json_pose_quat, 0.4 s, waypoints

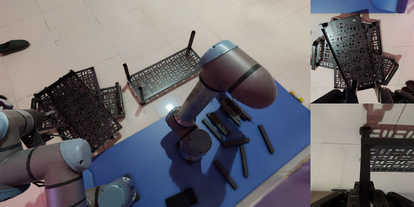R 415 -652 159, 87 2 -50, -2 100 1, 21. L 377 290 421, 45 2 -89, 1 100 3, 36. Camera -2 24 1003, 34 -20 -92, -51 -86 0
{"right": {"position": [0.415, -0.652, 0.159], "rotation": [0.502, -0.004, 0.865, 0.008], "gripper": 0.021}, "left": {"position": [0.377, 0.290, 0.421], "rotation": [0.233, 0.009, 0.972, 0.012], "gripper": 0.036}}

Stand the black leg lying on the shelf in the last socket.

{"right": {"position": [0.416, -0.653, 0.160], "rotation": [0.502, -0.004, 0.865, 0.009], "gripper": 0.004}}
